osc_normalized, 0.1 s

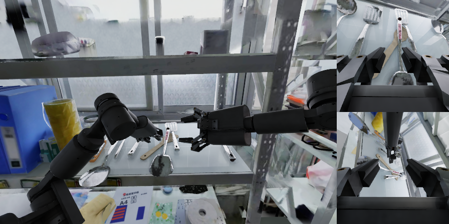R 548 -37 187, 62 69 -36, 61 -13 78, 56. L 681 86 81, 71 -20 -68, -5 -97 24, 36. Base. Camera 106 1 403, 95 3 -32, 2 -100 -2

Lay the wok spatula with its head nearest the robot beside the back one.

[0.000, 0.000, 0.000, 0.000, 0.000, 0.000, -0.51, 0.000, 0.000, 0.000, 0.000, 0.000, 0.000, 0.04, 0.003, -0.030, -0.007]
